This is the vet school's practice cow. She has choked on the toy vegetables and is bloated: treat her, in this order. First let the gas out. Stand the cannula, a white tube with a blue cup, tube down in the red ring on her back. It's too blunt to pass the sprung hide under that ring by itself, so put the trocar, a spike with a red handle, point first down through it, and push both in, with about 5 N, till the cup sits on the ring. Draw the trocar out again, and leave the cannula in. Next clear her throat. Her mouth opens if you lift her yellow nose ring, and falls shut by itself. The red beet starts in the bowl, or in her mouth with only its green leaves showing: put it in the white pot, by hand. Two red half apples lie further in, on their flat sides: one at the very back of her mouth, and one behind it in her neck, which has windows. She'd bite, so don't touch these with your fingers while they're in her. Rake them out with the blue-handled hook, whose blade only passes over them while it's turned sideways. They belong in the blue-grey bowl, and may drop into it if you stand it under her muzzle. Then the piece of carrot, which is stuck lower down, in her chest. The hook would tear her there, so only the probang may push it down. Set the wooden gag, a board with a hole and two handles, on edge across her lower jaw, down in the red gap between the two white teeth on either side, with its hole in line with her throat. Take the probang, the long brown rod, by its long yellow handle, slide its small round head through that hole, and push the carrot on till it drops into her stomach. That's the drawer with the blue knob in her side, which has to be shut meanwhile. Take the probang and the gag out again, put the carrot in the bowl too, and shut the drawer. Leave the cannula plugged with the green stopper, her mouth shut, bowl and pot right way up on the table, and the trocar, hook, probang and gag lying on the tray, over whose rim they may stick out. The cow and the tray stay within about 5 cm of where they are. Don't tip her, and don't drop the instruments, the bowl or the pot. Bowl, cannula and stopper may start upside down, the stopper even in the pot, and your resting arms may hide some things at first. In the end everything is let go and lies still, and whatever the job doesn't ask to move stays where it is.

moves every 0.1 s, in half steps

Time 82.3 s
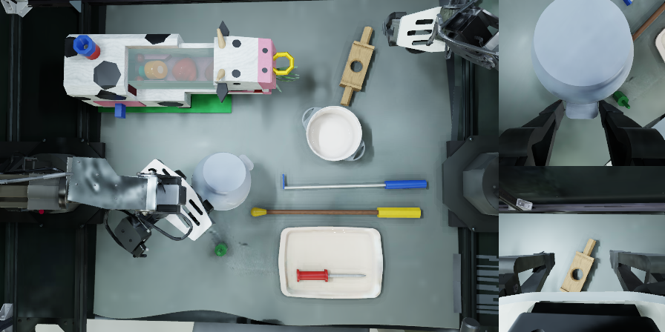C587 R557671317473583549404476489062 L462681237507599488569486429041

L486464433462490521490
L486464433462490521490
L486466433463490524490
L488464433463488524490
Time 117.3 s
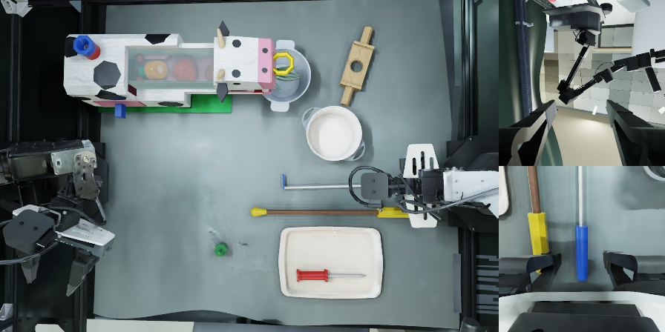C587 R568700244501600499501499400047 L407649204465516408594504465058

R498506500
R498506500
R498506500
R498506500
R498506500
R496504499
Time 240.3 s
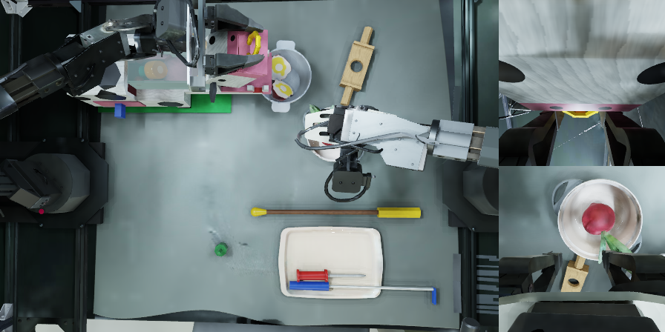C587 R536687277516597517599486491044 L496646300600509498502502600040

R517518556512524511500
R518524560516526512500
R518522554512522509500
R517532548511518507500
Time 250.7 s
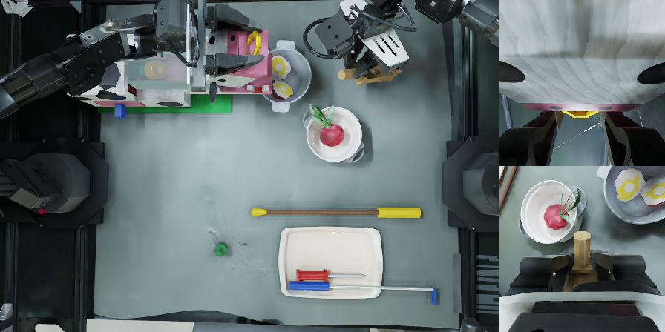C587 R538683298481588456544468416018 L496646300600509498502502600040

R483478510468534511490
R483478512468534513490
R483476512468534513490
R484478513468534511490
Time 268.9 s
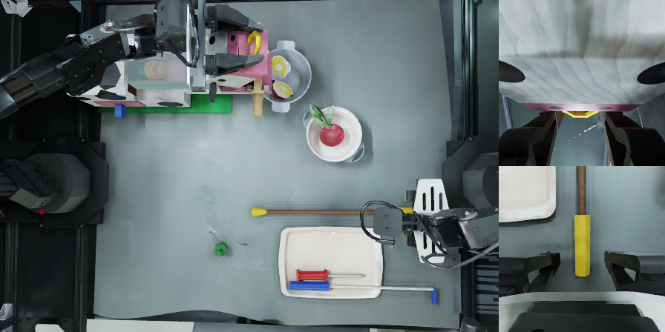C587 R569701228490599500499499400049 L496646300600509498502502600040

hold
hold
R498518501
R498532501
R500530502
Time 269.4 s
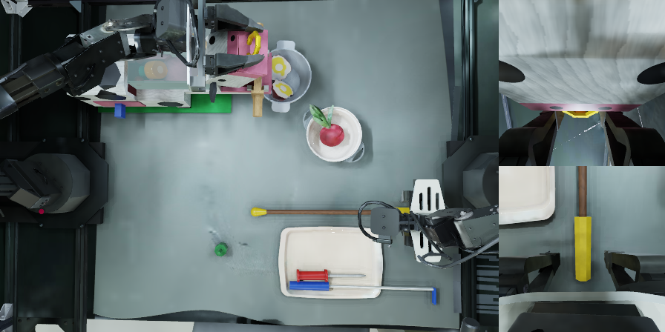C587 R568704228490599500499499400049 L496646300600509498502502600040

R501528504
R501526504
R501526502
R503520503
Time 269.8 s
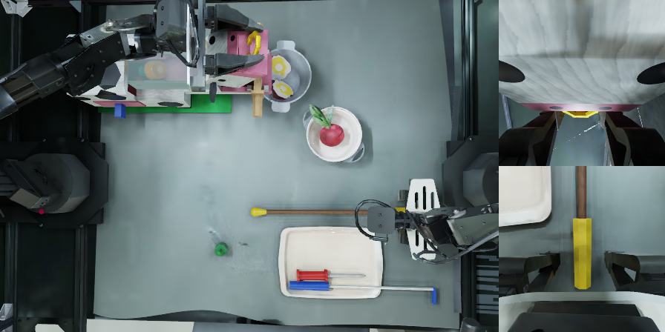C587 R568708228490599500499499400049 L496646300600509498502502600040

R503518503
R501518502
R501520502
R503514503
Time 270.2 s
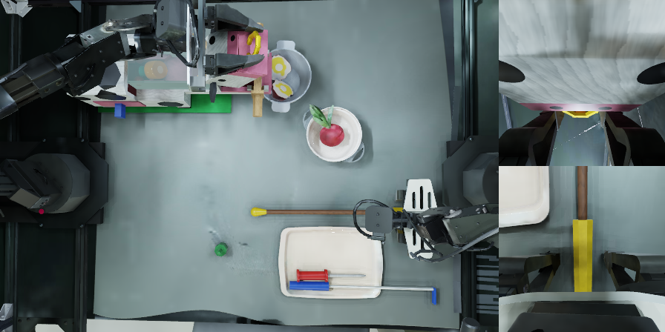C587 R568711228489599500499499400049 L496646300600509498502502600040

R503508503498502500460
R503504503498502500460
R503504503500502500463
R503502503500500498480
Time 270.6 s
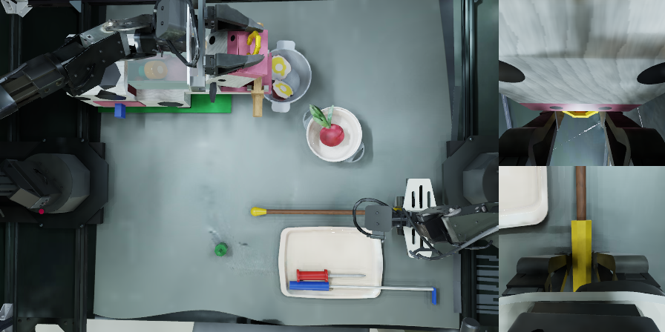C587 R568711228489599499498499400021 L496646300600509498502502600040

R503502503500500500480
R505504503500500498480
R502500500
R500500498500498500490
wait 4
R499474498
R495448497500500502490
R494426507501500502490
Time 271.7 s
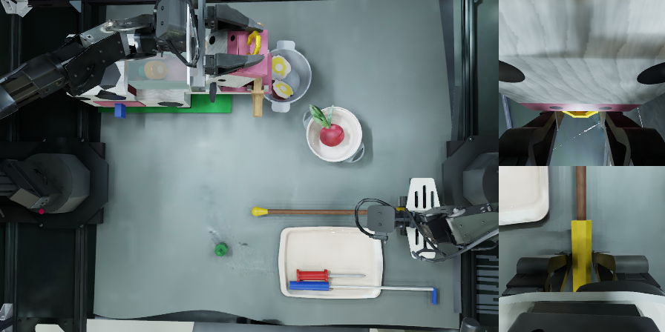C587 R568707229490599500499500400021 L496646300600509498502502600040

R492418516503502505490
R498428541512502503490
R503440561520504503490
R504448567522502503490
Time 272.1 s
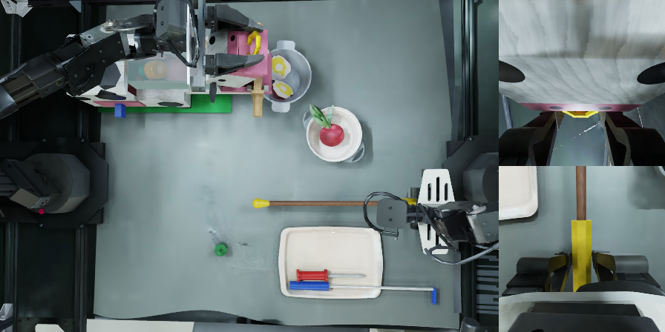C587 R570696236490599507499507400021 L496646300600509498502502600040

R509458572524502504490
R514468578526502502490
R517474582531502501490
R515484564523502499490
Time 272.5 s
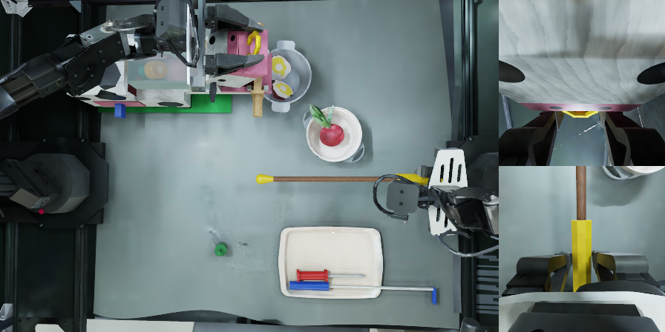C587 R572691249488597522498522403021 L496646300600509498502502600040

R519486564523502499490
R523484574527504499490
R527482583531504499490
R521488557521504499490
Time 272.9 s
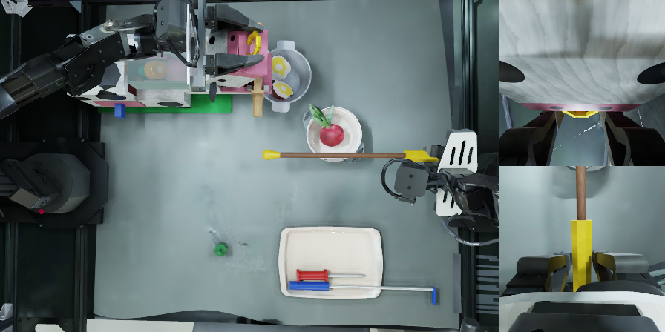C587 R575688260488592537497536407021 L496646300600509498502502600040

R521488557521504499490
R526486568527502499490
R530484578532504498490
R534482580533504498490
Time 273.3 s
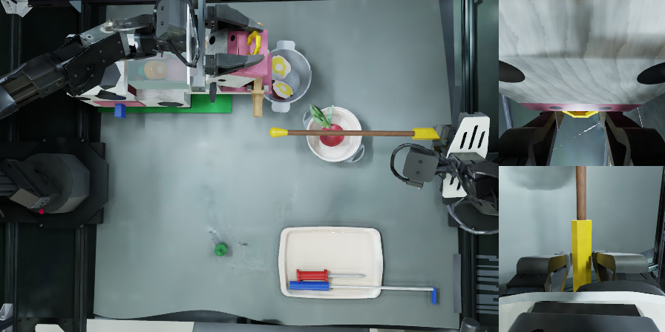C587 R579686271488586550496550414021 L496646300600509498502502600040

R534482580536504497490
R532484572532504496490
R534484572534504496490
R535482577536504495490
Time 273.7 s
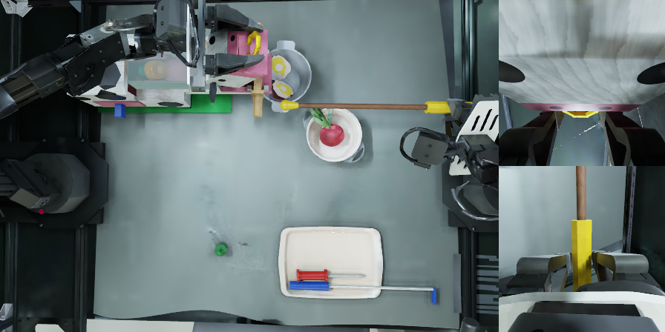C587 R584683284491574566497566425021 L496646300600509498502502600040

R530486563530504495490
R528486561530502495490
R527486558532502496490
R521488547527502499490
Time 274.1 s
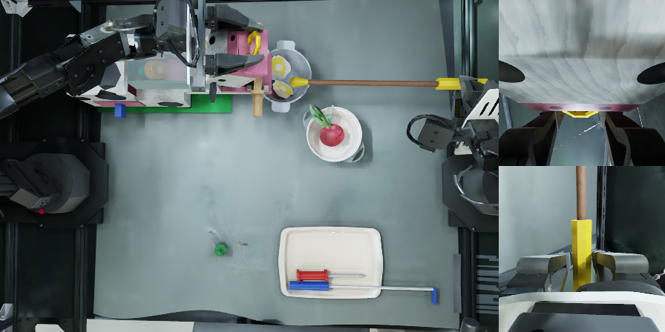C587 R589681294493562578498579438021 L496646300600509498502502600040

R511490538525500498490
R503492536523498498490
R491492527517498498490
R486494515510500500490
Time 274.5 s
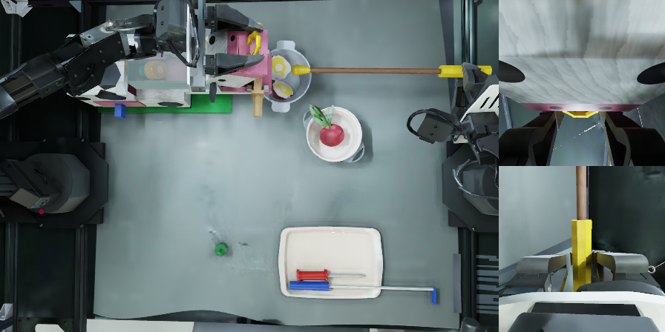C587 R589680299493553585499585447021 L496646300600509498502502600040

R480496507506500501490
R478494505
R478490507506498501490
R476486506505498503490
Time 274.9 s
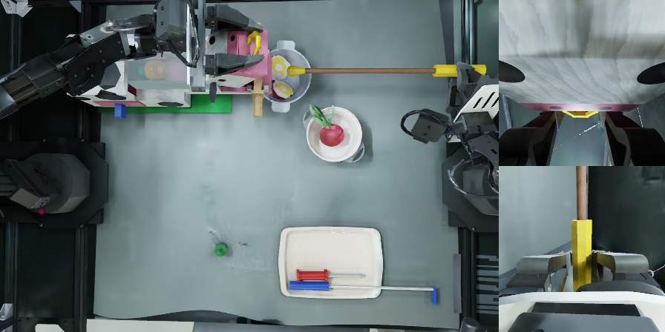C587 R587681300492551585500586449021 L496646300600509498502502600040

R480488505505500503490
R485492502
R490496500501500504490
R492494500
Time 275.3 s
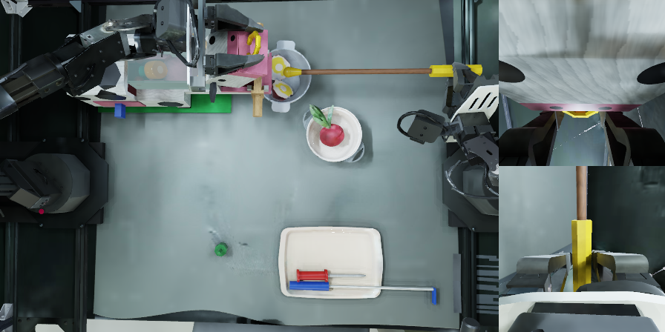C587 R585681300491551586500586449021 L496646300600509498502502600040

R493494502
R495494503
R495492503
R497492503
R497492503
R497492503
R497492503
R497492503
R497492503
R497494503
R497492503
R497492503
R497492503
R497492503
R495494503
R497494503
R497494503
R497494503
R497494503
R497494503
R497494503
R497492503
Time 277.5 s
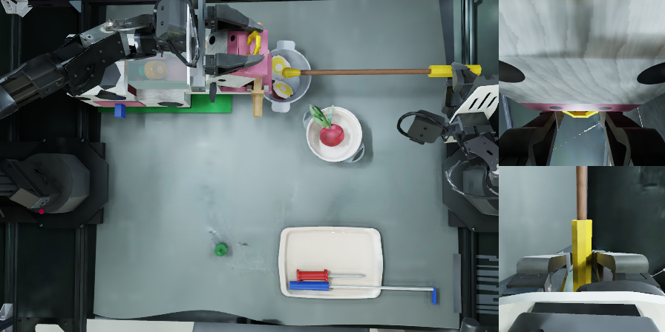C587 R584680300490551586499586449021 L496646300600509498502502600040

R497494503
R500496502
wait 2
R489496501
R477494501
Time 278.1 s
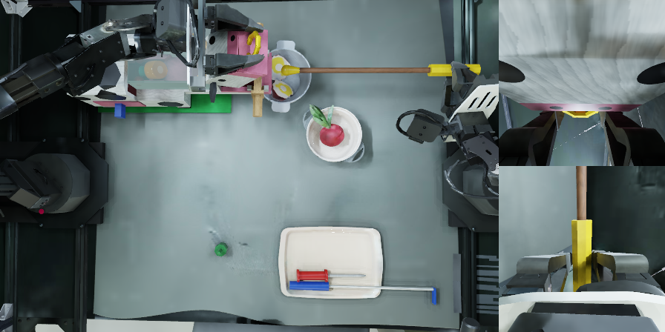C587 R584680300491550586498586449021 L496646300600509498502502600040

R473496500
R471496499501500502490
R473496500
R473496500
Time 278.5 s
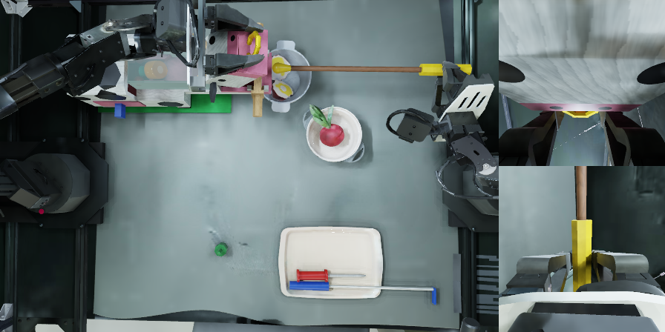C587 R579679300491550586498586449021 L496646300600509498502502600040

R469496499
R467498498
R467498500
R467498500
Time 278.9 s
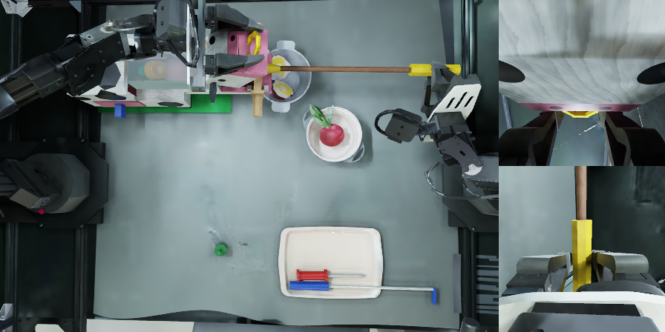C587 R574679300491550586498586449021 L496646300600509498502502600040

R465498500
R465496500
R465496500
R465496500
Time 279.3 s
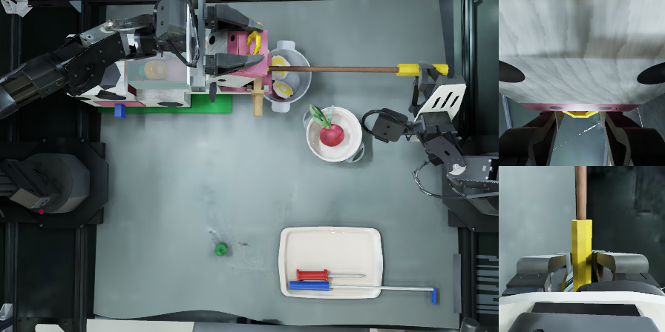C587 R569679300492550586498586449021 L496646300600509498502502600040

R463496499
R461496501
R446494501
R430494501
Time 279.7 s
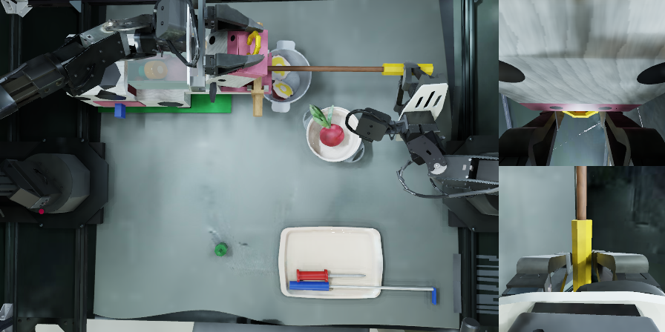C587 R561679301492550586498586450021 L496646300600509498502502600040

R419492501500500498490
R416490500
R416488500499500498490
R418488500
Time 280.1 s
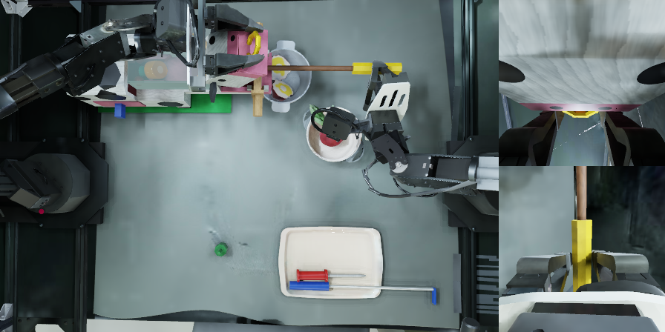C587 R546678301493551586500586449021 L496646300600509498502502600040

R445490499500498498490
R453490499
R455488499
R453488499500500500490
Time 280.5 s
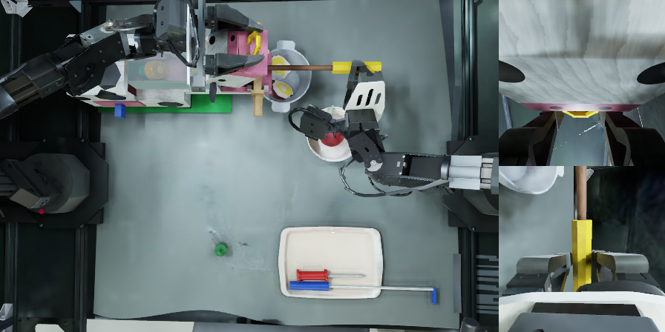C587 R537678301493551586501586449021 L496646300600509498502502600040

R462488497
R470490497
R474488498500498500490
R478488499
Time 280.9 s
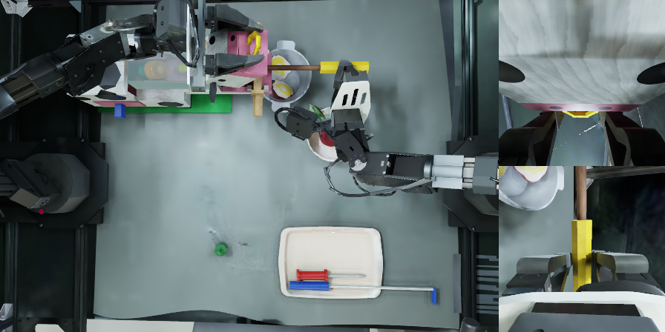C587 R532678301494551586502586449021 L496646300600509498502502600040

R480488497
R480488497
R482488498
R489490495500500500490
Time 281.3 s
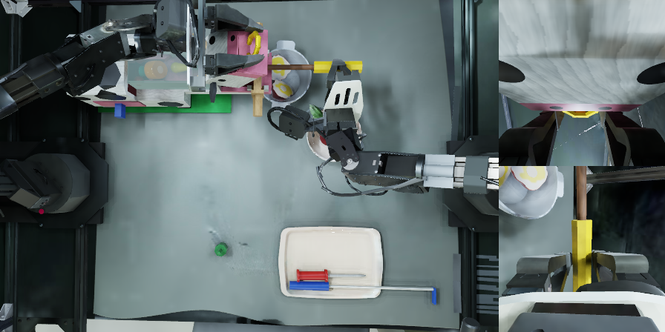C587 R530678302494551586502586449021 L496646300600509498502502600040

R497494495
R499494496
R497492495
R499490498
R499490498
R499490498
R497490495
R497490495
R499490498
R499490498
R499490498
R499490498
R499490498
R499490498
R499488498
R500492498
R499490498
R499490498
R499490498
R498490500
R498490500
R498490500
R500492500
R500492500
R500492500
R500492498
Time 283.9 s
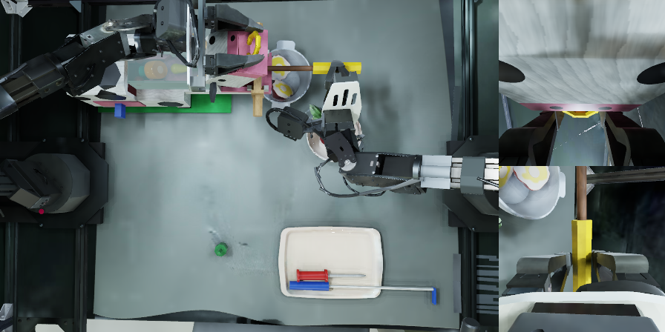C587 R529678301495551586503586449021 L496646300600509498502502600040

R494492499500498500490
R488494499
R484496500500500498490
R482500500499500496490
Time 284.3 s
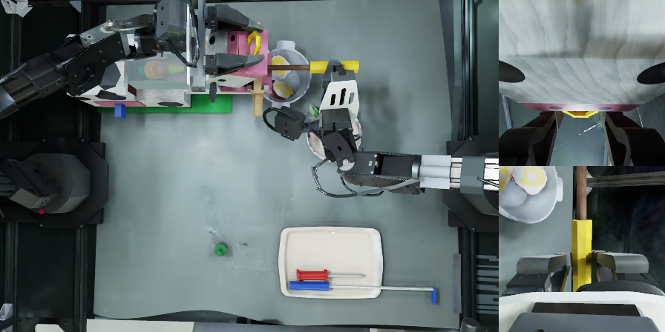C587 R527676301494551586504586449021 L496646300600509498502502600040

R482504500
R484506498
R484504500501500496490
R484504500
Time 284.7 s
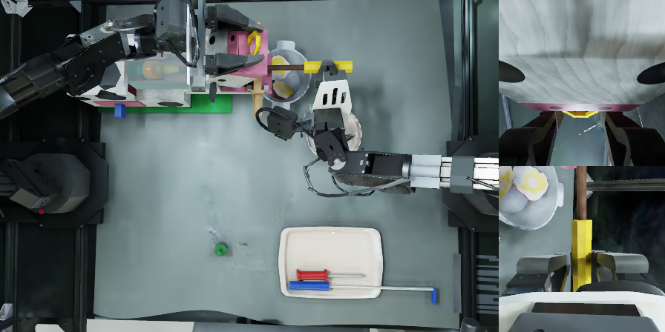C587 R525677302495551586505586449021 L496646300600509498502502600040

R482504500
R482504498499498496490
R484504500
R482504500
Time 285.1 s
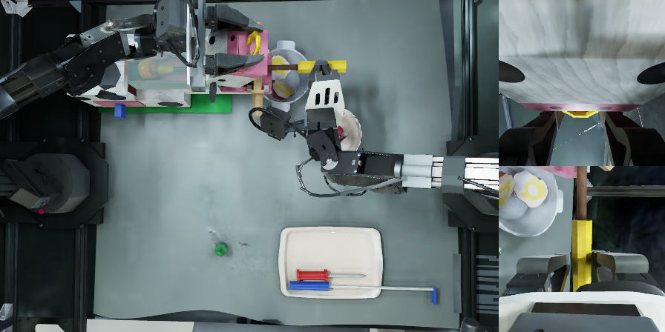C587 R522676302496551586506586449021 L496646300600509498502502600040

R482506500
R480506499
R480506499
R480508497
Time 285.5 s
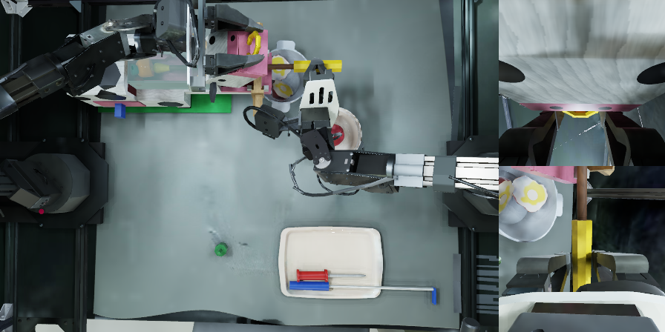C587 R520677302497551586505586449021 L496646300600509498502502600040

R478506499
R474506496
R474506496
R474504496
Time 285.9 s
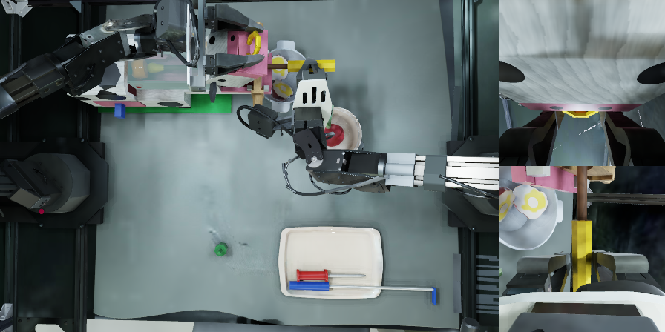C587 R517677302497551586505586449021 L496646300600509498502502600040

R476504496
R477504494
R477506494
R481506495
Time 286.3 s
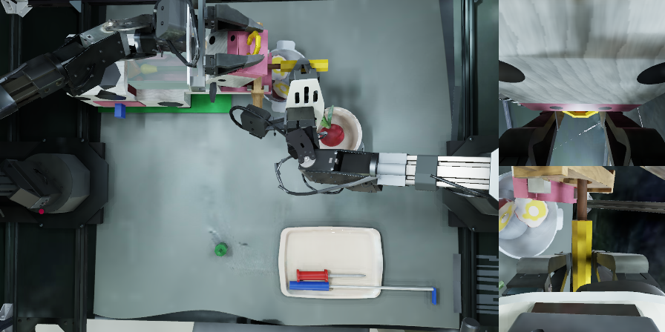C587 R514677302496551586506586449021 L496646300600509498502502600040

R481506493
R483506496
R484504498
R484504496
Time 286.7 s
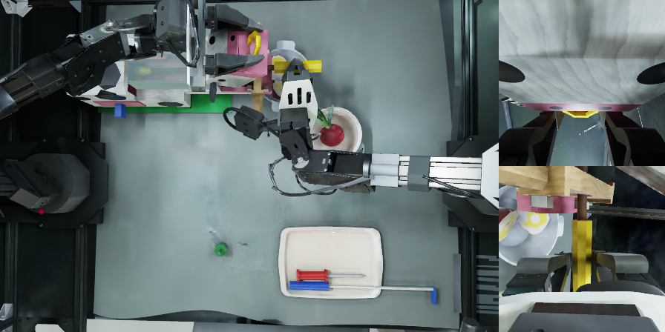C587 R511677302496551586506586449021 L496646300600509498502502600040

R484504498
R486504499
R492504498
R496506499
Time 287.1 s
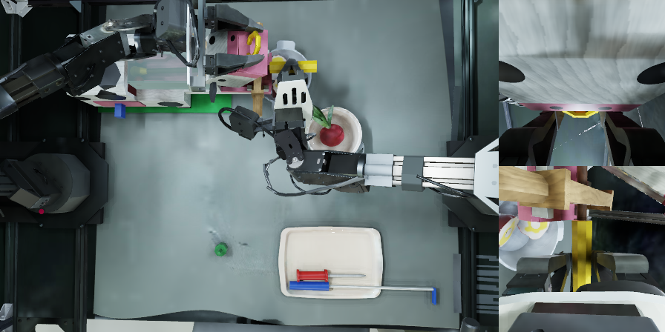C587 R509677302495551586506586449021 L496646300600509498502502600040

R505504497500500500490
R513502499
R516502500
R520500501
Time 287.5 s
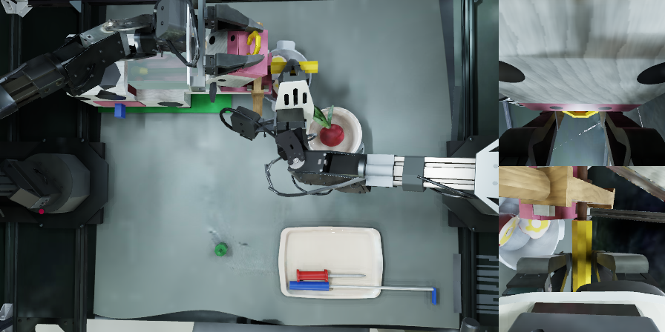C587 R510678302495551586505586449021 L496646300600509498502502600040

R524498502
R524496502
R520498503
R520498503
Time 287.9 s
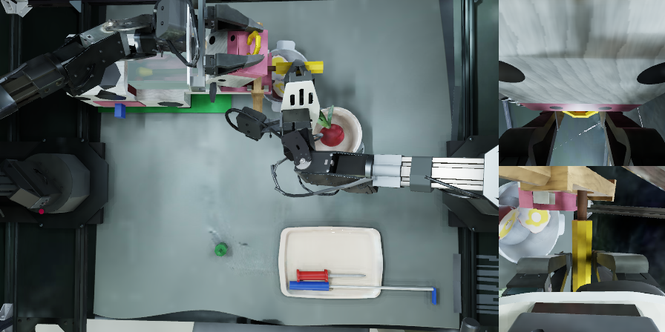C587 R512677302495551586506586449021 L496646300600509498502502600040

R522498503
R524498502
R526500502
R526500502
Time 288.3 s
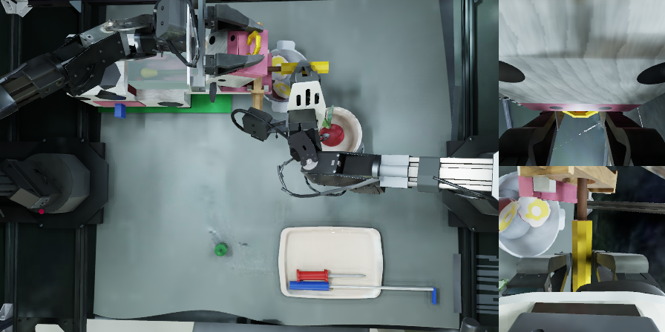C587 R515677301495551586506586449021 L496646300600509498502502600040

R526500504
R526500504
R521500505
R521502505
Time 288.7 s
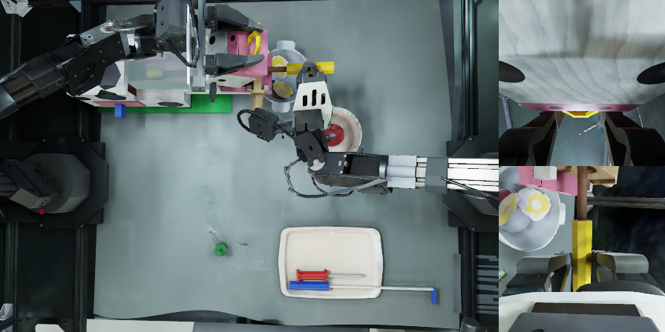C587 R517678301495551586506586449021 L496646300600509498502502600040

R524502504
R528502505
R528502505
R528502505
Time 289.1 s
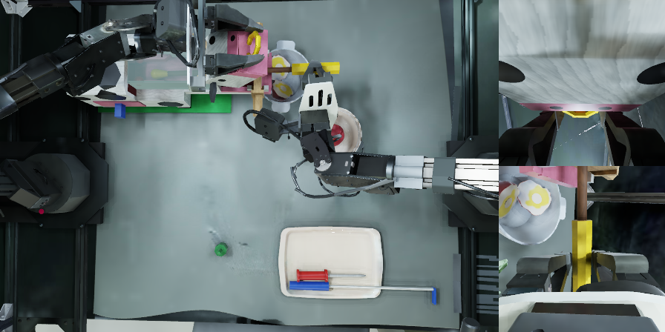C587 R520678301495551586506586449021 L496646300600509498502502600040

R528502505
R528502505
R521502505
R523502506
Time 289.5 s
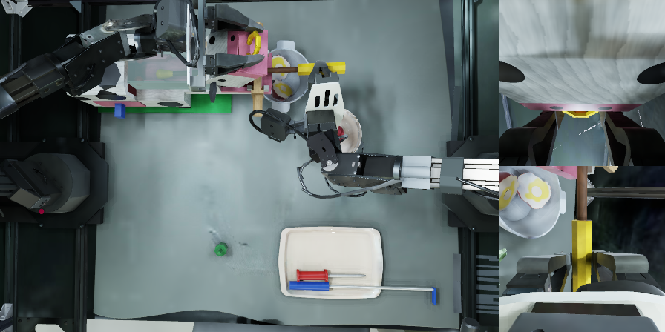C587 R522678301495551586506586449021 L496646300600509498502502600040

R526504504
R528504505
R530504505
R528504505
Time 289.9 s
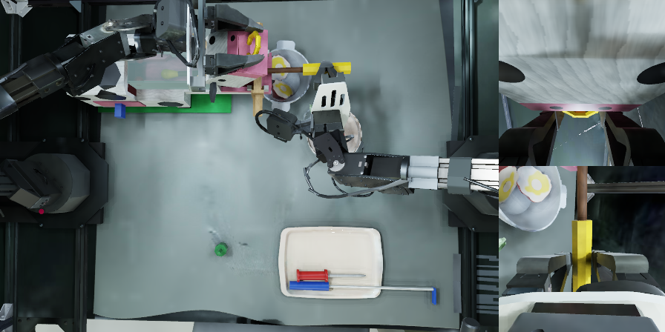C587 R525678301494551586506586449021 L496646300600509498502502600040

R530504505
R523504506
R516508502
R512510501
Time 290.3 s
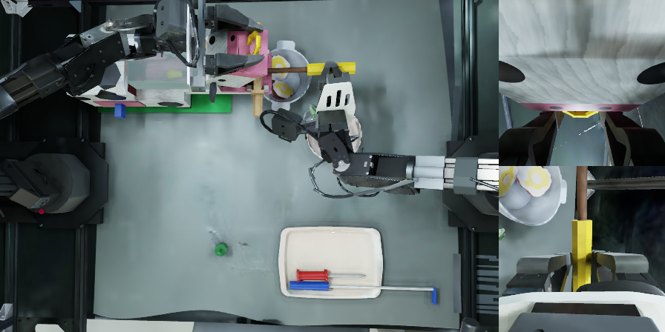C587 R527678301494551586506586449021 L496646300600509498502502600040

R510510500
R510508500
R510508502
R510508502
R510508502
R510508502
R510508502
R508508500
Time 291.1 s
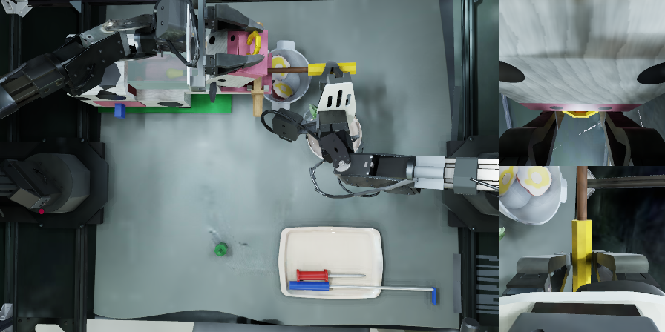C587 R527678301495551586505586449021 L496646300600509498502502600040

R508506500
R506506501
R506504501
R504504501
R504504501
R504504501
R504504501
R504502501
R504504501
R504502501
R504502501
R504504501
R504504501
hold
